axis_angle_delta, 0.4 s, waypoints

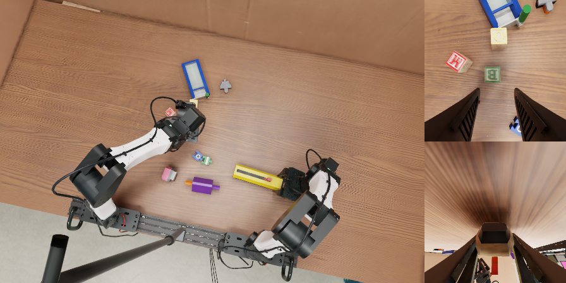R 229 -292 24, 4 49 -87, -100 9 1, 50. L 353 63 55, 41 1 -91, 6 -100 1, 53. Camera 55 -100 1172, 23 5 -97, 21 -98 0

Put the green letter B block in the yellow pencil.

right position: 0.2 -0.1 0.0; rotation: -0.63 -0.52 -0.58 0.6; gripper: 4.3
left position: 0.1 1.0 0.1; rotation: 0.89 -0.09 0.45 1.6; gripper: 5.4
